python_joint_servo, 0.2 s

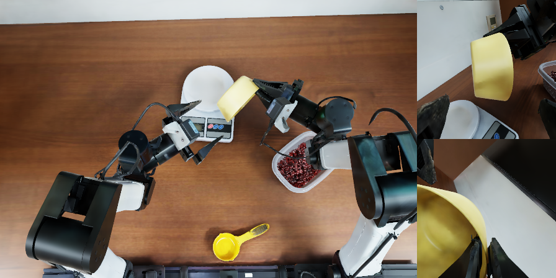R joints 6 114 42 84 -52 -41, 417 -67 206, 51 85 12, 50 -41 77, 4. L joints -15 101 25 72 43 15, 345 45 171, 55 -83 -5, -82 -54 -18, 95. Camera 41 31 905, 34 2 -94, -1 -100 -2
right.servo_j([0.109, 1.997, 0.727, 1.460, -0.907, -0.724])
right.gripper.move(0.004)
left.servo_j([-0.253, 1.755, 0.429, 1.256, 0.750, 0.268])
left.gripper.move(0.095)

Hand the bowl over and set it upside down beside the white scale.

right.gripper.move(0.000)
left.servo_j([-0.334, 1.828, 0.519, 1.237, 0.635, 0.259])
